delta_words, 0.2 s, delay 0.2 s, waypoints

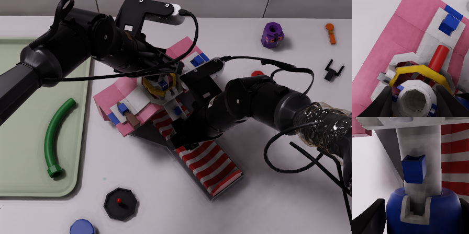R 14 787 345, -40 91 14, 76 24 61, 54. L -51 696 430, 35 89 29, 90 -23 -37, 34. Camera 864, -1 90 43, 100 1 0

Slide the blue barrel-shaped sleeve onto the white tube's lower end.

R left 4 up 2 away 8 tipaway 4 cw 1 tipleft 3 close 3 L right 0 tipaway 0 close 10
